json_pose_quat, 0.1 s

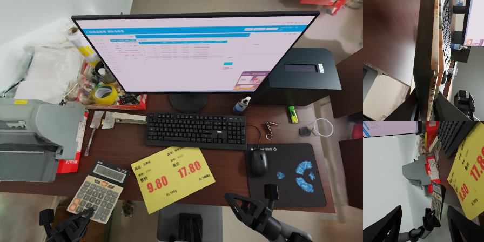R 180 -90 160, 56 82 -14, -20 -3 -98, 54. L 98 371 95, 72 -57 -40, 31 -25 92, 14. Camera 280 48 650, 27 4 -96, 4 -100 -3
{"right": {"position": [0.180, -0.090, 0.160], "rotation": [0.640, -0.702, 0.275, -0.146], "gripper": 0.054}, "left": {"position": [0.098, 0.371, 0.095], "rotation": [0.493, 0.755, 0.360, 0.240], "gripper": 0.014}}

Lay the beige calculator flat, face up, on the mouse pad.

{"right": {"position": [0.181, -0.091, 0.160]}, "left": {"position": [0.100, 0.370, 0.104], "rotation": [0.498, 0.751, 0.357, 0.245], "gripper": 0.000}}
